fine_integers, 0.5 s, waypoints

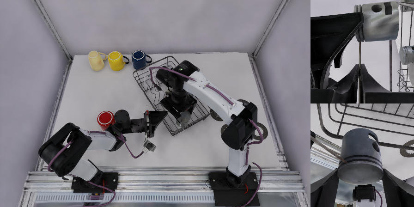R 227 -87 196, -1 -2 -100, 66 -75 1, 58. L 234 -10 195, 10 -99 -1, 12 2 -99, 2. Camera -156 7 954, 51 3 -86, 0 -100 -3
22743,-8674,19613,29290,11030,-208,5790,23352,-952,19452,242,21272,-20907,155

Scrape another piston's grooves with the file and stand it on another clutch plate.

23023,-8732,19511,29432,10870,-61,1709,23234,-997,19364,371,21321,-20900,0
